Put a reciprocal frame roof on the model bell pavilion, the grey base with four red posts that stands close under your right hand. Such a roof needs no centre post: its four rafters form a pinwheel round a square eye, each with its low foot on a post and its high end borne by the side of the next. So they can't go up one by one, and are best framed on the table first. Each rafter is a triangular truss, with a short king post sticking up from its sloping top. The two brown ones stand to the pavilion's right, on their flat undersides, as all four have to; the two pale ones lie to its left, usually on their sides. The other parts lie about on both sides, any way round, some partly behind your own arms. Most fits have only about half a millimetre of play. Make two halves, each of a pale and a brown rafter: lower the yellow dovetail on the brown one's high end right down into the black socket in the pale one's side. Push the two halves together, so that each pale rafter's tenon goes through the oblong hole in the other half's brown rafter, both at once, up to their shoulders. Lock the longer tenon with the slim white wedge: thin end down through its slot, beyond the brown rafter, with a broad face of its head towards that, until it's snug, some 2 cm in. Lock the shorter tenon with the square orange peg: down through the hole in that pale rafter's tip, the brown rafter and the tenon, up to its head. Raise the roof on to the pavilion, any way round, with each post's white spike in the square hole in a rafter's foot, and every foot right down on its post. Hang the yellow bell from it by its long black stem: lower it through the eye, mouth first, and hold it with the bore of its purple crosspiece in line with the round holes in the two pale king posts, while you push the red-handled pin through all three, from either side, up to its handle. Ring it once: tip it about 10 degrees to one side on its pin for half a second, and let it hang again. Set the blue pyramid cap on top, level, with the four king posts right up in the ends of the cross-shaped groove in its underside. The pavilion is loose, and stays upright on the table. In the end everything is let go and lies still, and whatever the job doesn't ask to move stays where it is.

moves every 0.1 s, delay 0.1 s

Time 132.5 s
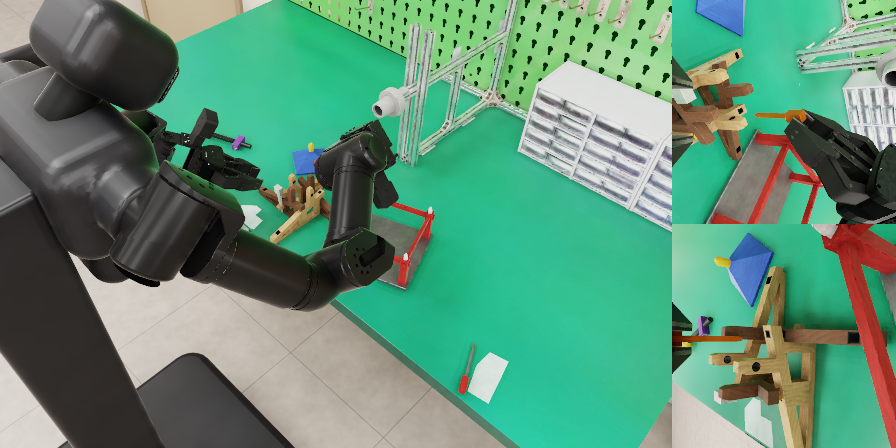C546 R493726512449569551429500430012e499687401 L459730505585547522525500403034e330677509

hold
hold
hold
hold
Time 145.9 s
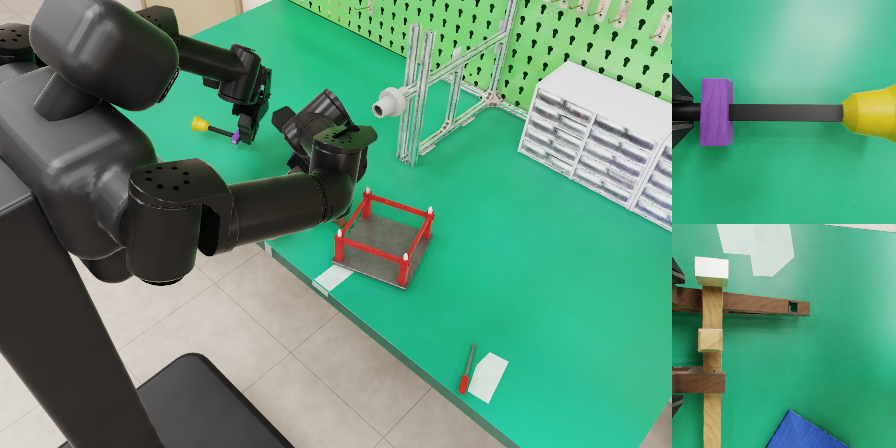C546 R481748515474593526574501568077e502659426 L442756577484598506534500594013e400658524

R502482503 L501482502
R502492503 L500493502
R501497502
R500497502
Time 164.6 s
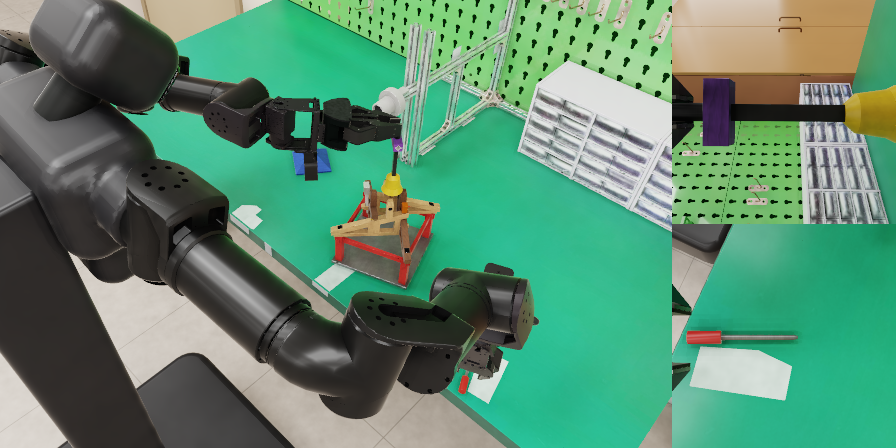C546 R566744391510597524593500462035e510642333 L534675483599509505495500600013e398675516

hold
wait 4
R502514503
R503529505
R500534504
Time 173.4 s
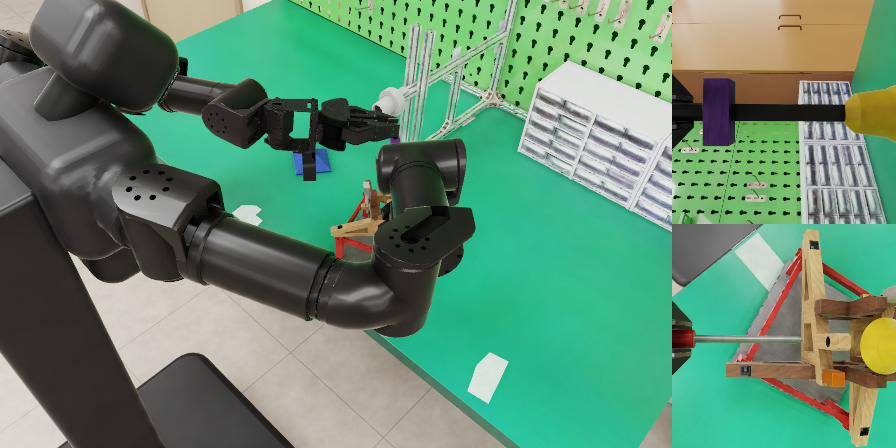C546 R534722443499595530600500504014e522637356 L533676484599508507493500600013e397676516

R500500504 L499506498
R500499504 L500506499
R500499505 L500507499
R500499504 L500507498
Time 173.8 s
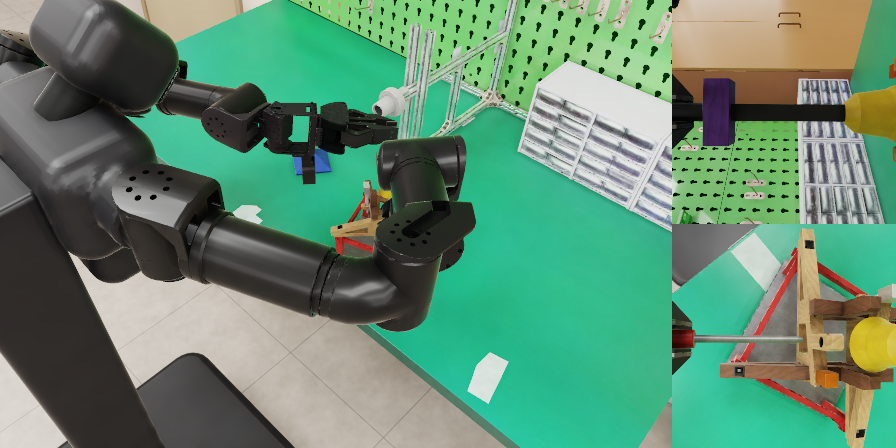C546 R533722445499595530600500504014e522637358 L533678484599508507493500600013e397677515

R500499505 L500508498
R500499505 L500508499
R500499505 L500507499
R500499503 L500507498
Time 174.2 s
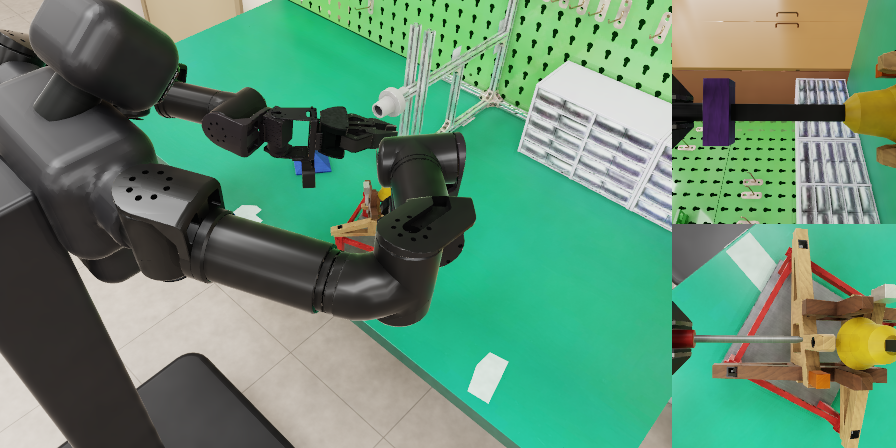C546 R533722447499595530600500504014e523637360 L532681484599509507493500600013e396678515

L500508498
L501508498
L501507499
L500507498
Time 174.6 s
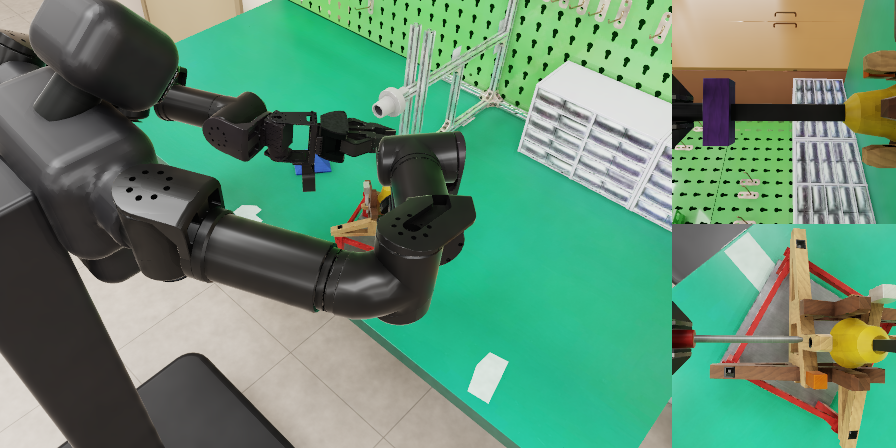C546 R533722447499595530600500504014e523637360 L533683484599509507493500600013e396679514

L500507498
L500508498
L501507499
L500507499
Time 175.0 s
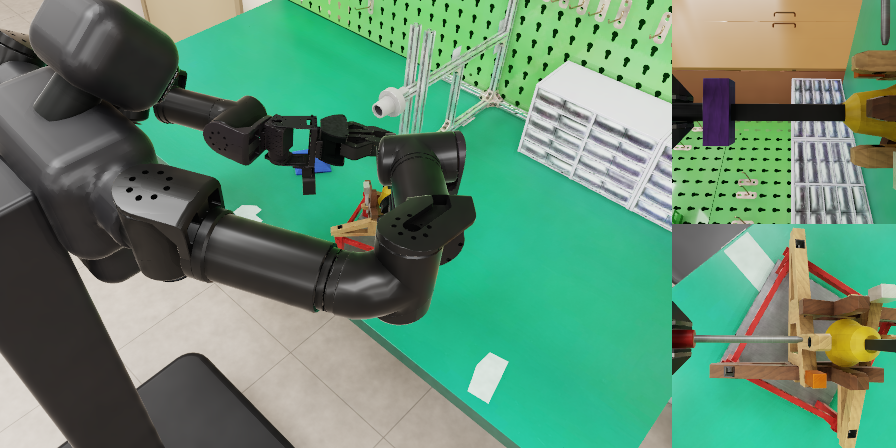C546 R533722447499595530600500504014e523637360 L533686484599508507493500600013e396680514

L500507498
L500508498
L500508499
L501507499
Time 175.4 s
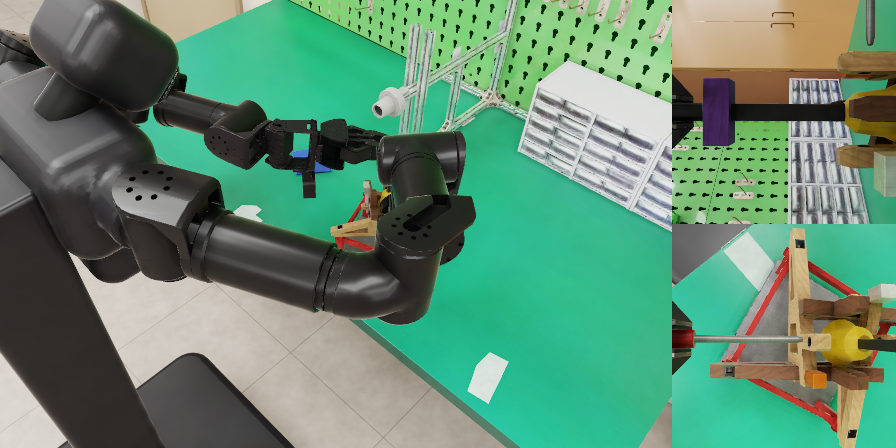C546 R533722447499595530600500504014e523637360 L533688484599508507493500600013e395681513

L501508499
L500507499
L500508499
L500508499
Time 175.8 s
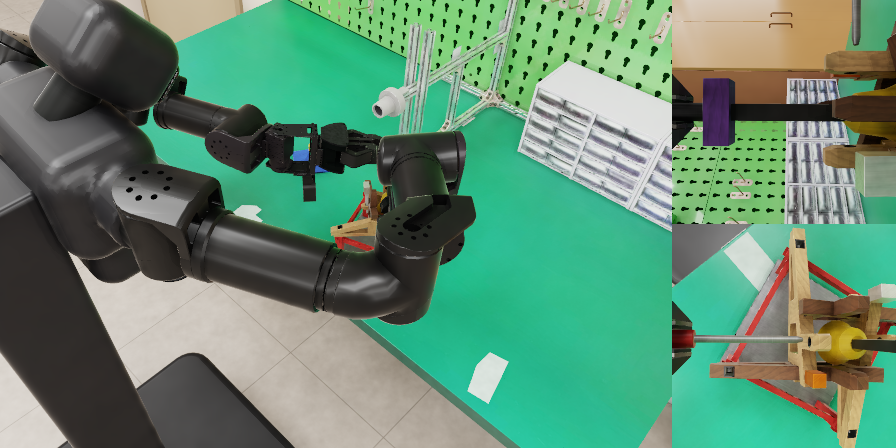C546 R533722447499595530600500504014e523637360 L533690484599508507493500600013e395682512

L500507499
L500507498
L501507497
L500507497
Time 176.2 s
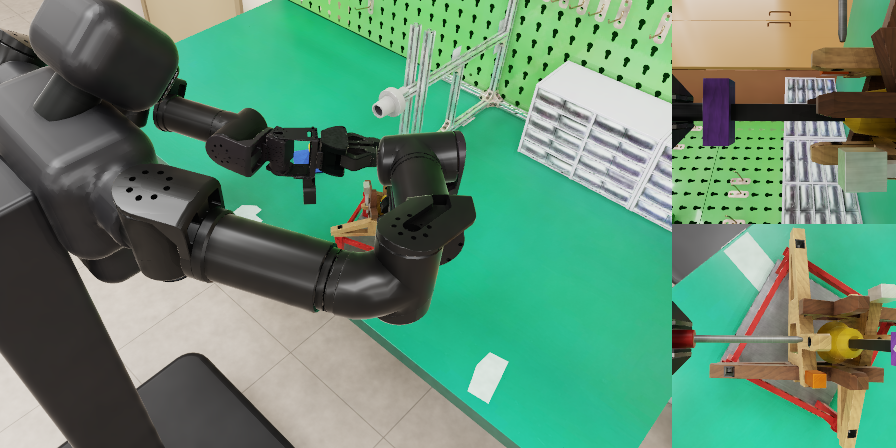C546 R533722447499595530600500504014e523637360 L533693485599508507493500600013e395683512

L500507497
L500507498
L501507498
L501504498
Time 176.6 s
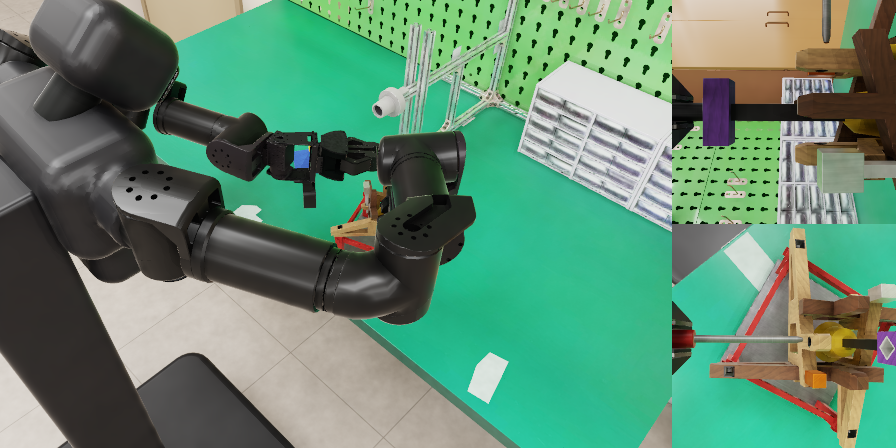C546 R533722447499595530600500504014e523637360 L533696485599509507493500600013e395684511

L500501497
L500500497
L500500497
L500500498
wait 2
L500500498
L499501497
L499504497
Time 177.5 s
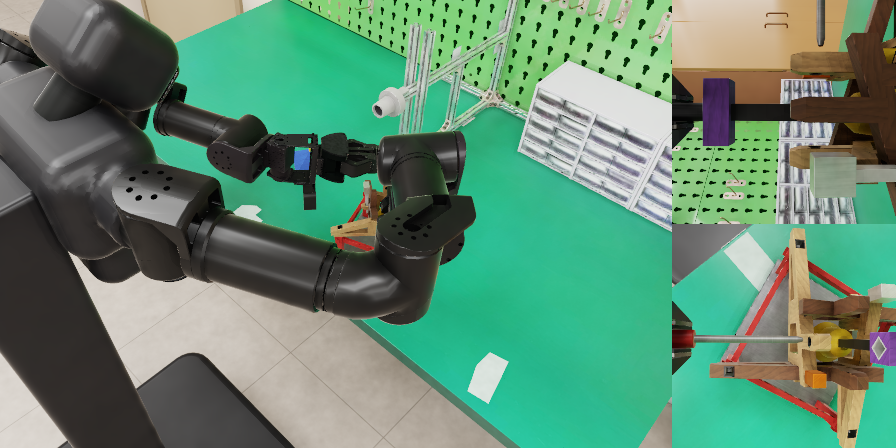C546 R533722447499595530600500504014e523637360 L533696484599509507493500600013e395684510

L500506498
L500508500
L500508501
L500507501
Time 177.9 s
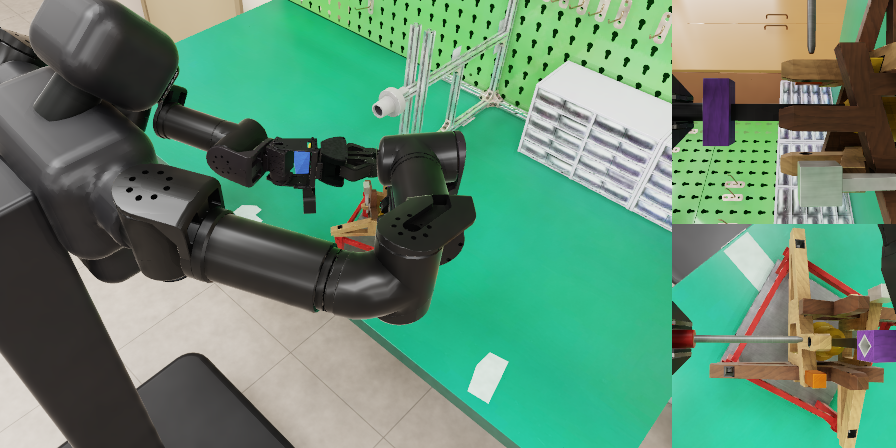C546 R533722447499595530600500504014e523637360 L533699483599509507493500600013e395685510

L500506501
L500508501
L500507501
L500507501
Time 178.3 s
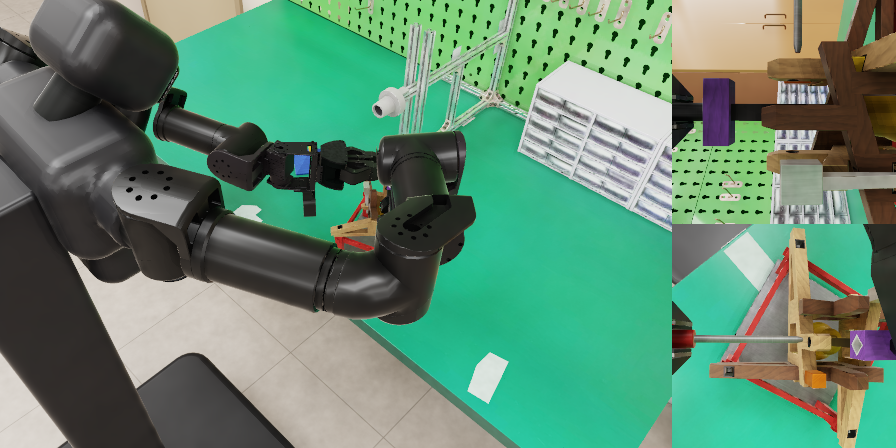C546 R533722447499595530600500504014e523637360 L533701483599508507493500600013e395686509

L501507501
L500508501
L500508501
L500508501
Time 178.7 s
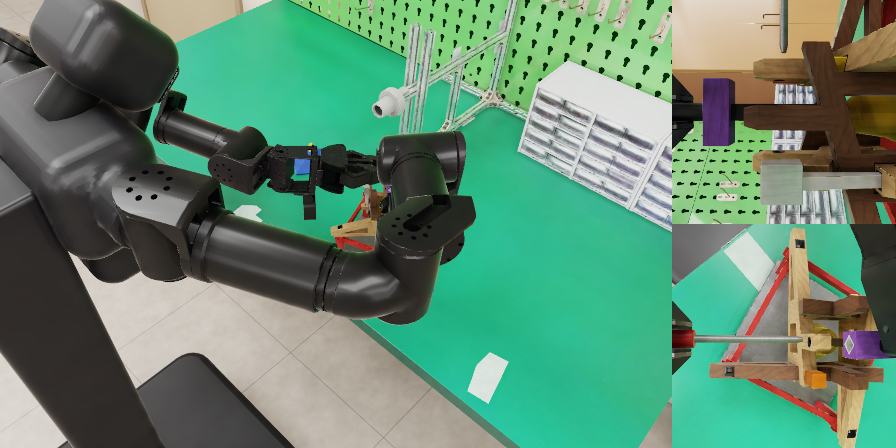C546 R533722447499595530600500504014e523637360 L533703483599508507493500600013e395687508

L500507501
L500508501
L501508501
L500508501
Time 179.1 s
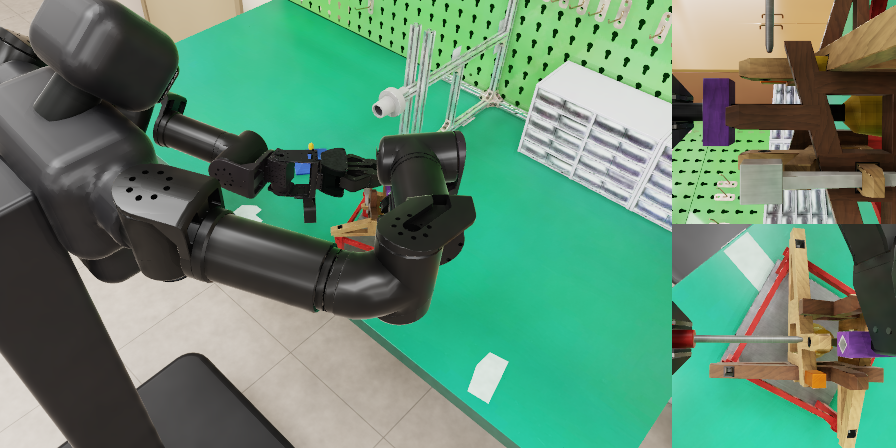C546 R533722447499595530600500504014e523637360 L533706483599509507493500600013e395688507

L500507501
L500508501
L500508501
L500508501
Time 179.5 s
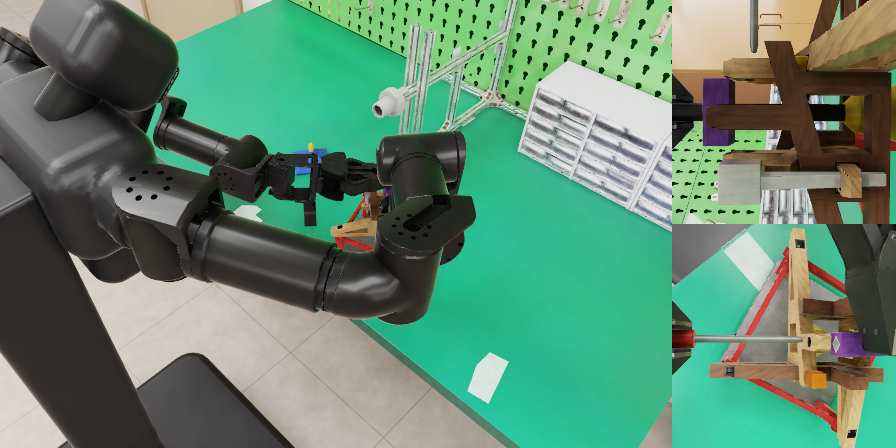C546 R533722447499595530600500504014e523637360 L533709483599508507493500600013e395689506

L500508501
L500508501
L500508501
L500508501
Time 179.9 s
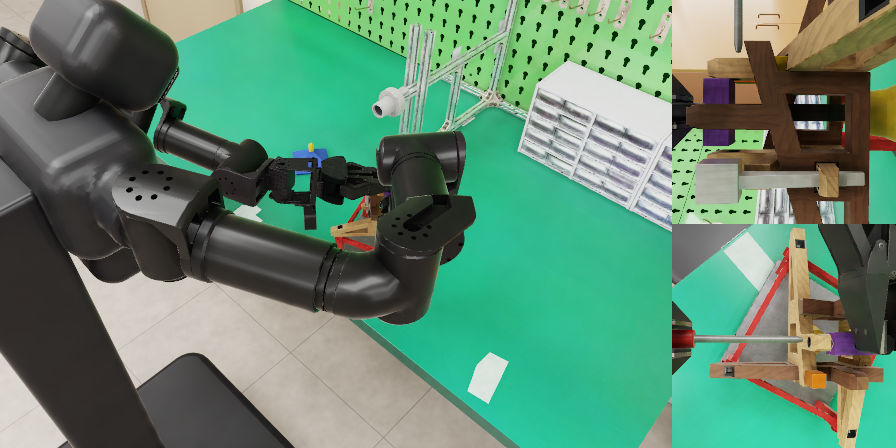C546 R533722447499595530600500504014e523637360 L533711483599508507493500600013e395689505

L500508501
L500505501
L500502501
hold
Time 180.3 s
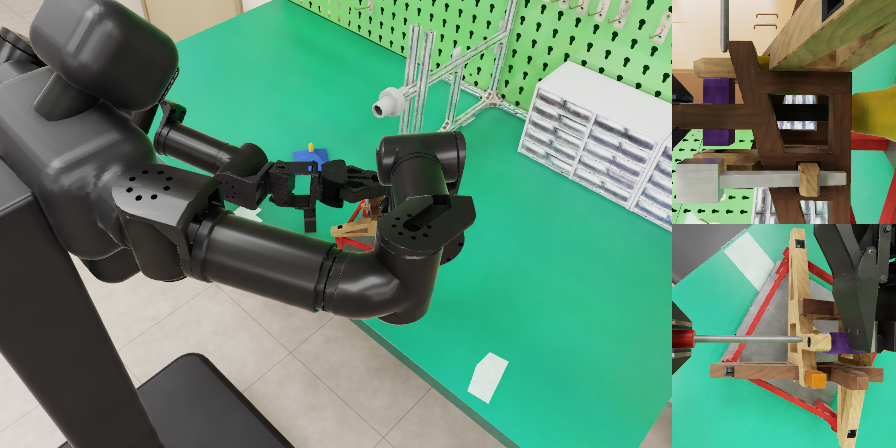C546 R533722447499595530600500504014e523637360 L533713483599509507493500600013e395690504

hold
R500499494 L500501502
R501499490 L500501502
R501498489 L500501502
R500499494
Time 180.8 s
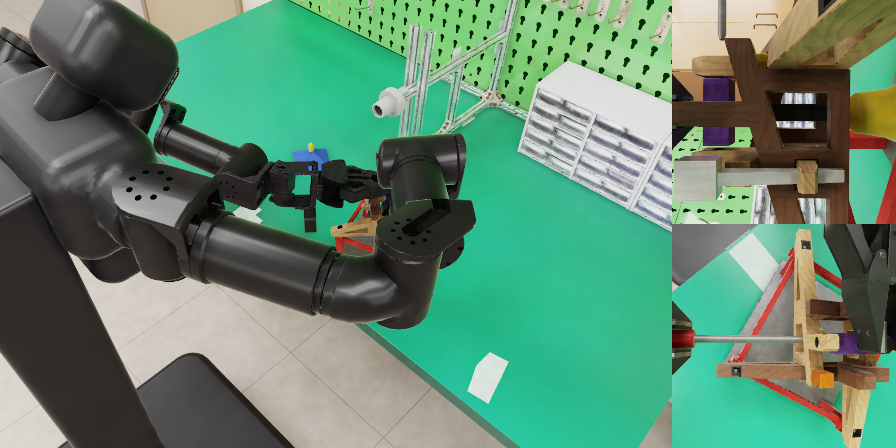C546 R533721444499595530600500504014e522637358 L533713483599509507493500600013e395690504

R500500500
R500500504
R500500507
R500500507
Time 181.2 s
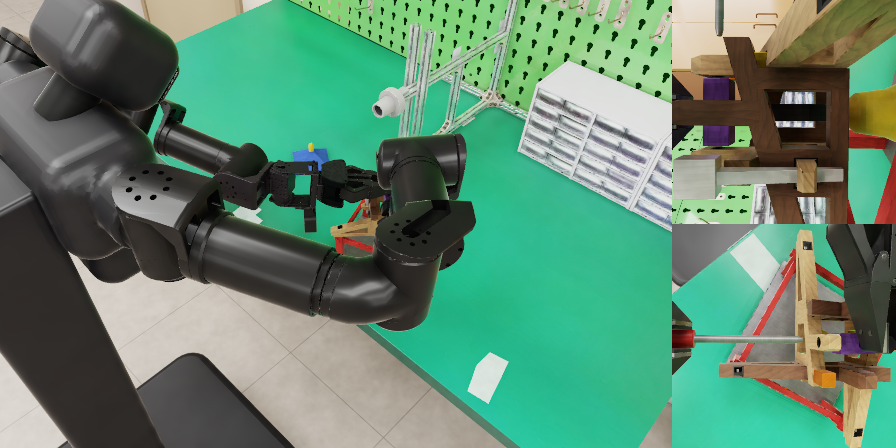C546 R533721445499595530600500504014e522637358 L533714483599509507493500600013e395690504

R500500506
R500499504
hold
hold
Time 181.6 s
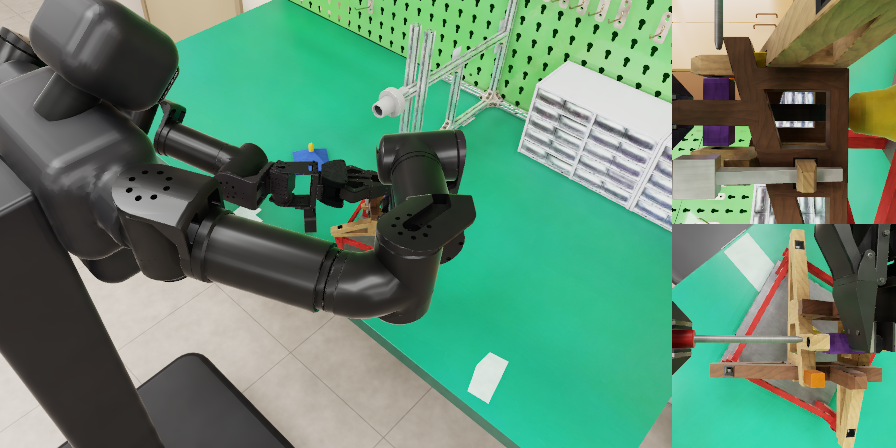C546 R533721447499595530600500504014e523637360 L533714483599509507493500600013e395690504

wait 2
R501500501
R501500502
R500500504
R500500505
R499500505
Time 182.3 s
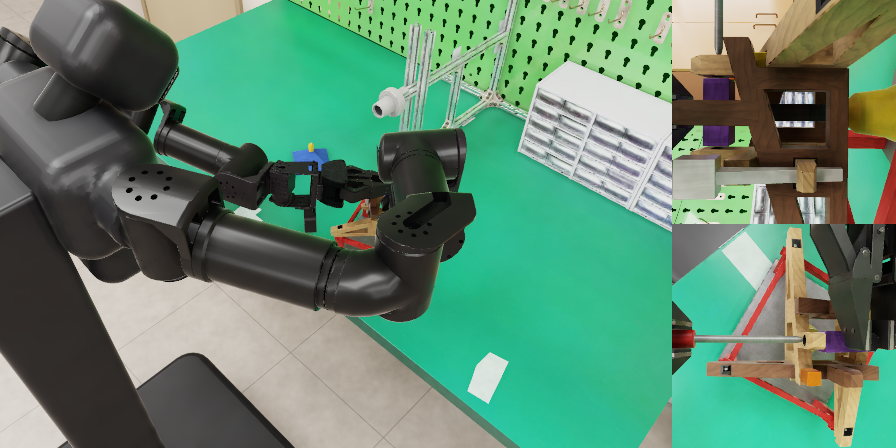C546 R534721448499595530600500504014e523637361 L533714483599509507493500600013e395690504

R499500505
R499500506
R499501507
R499501506
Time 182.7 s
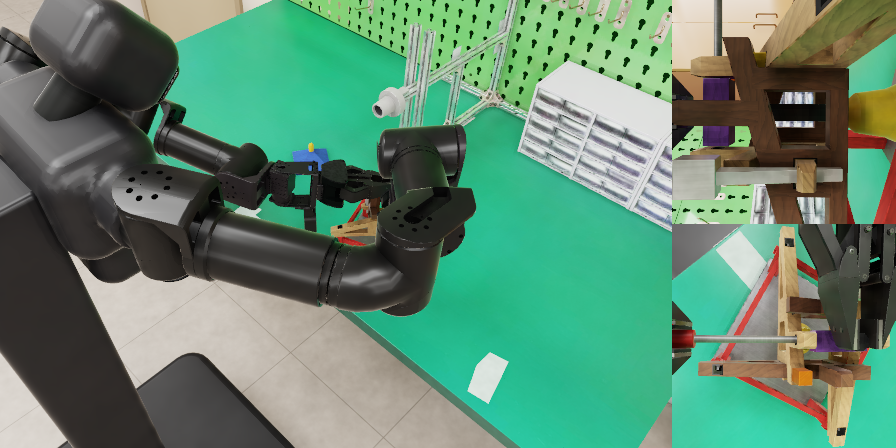C546 R533721451499595530600499504014e523637364 L533714483599509507493500600013e395690504

R499500506
R499500507
R499500506
R499500507
